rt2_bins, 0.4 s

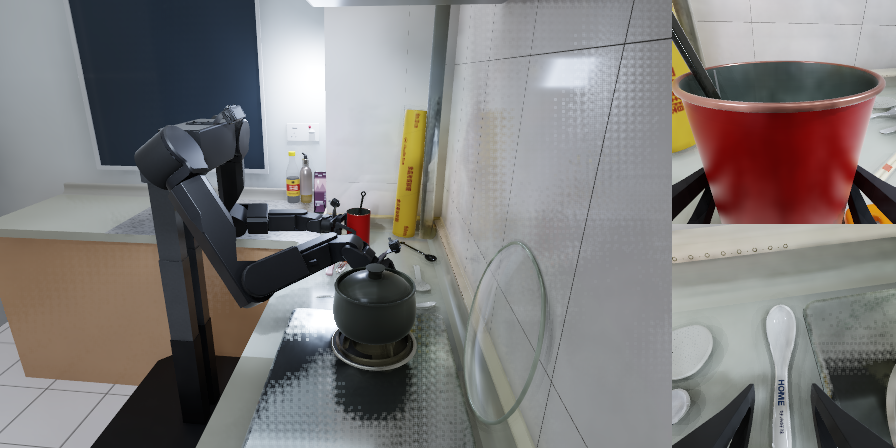R 570 -113 55, 77 -11 -63, -15 -99 0, 41. L 429 305 69, 97 -25 0, -25 -97 0, 85. Camera 516 -1138 614, -11 93 -34, 99 11 0

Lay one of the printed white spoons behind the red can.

0 129 128 129 128 128 128 148 128 128 128 128 128 128 58
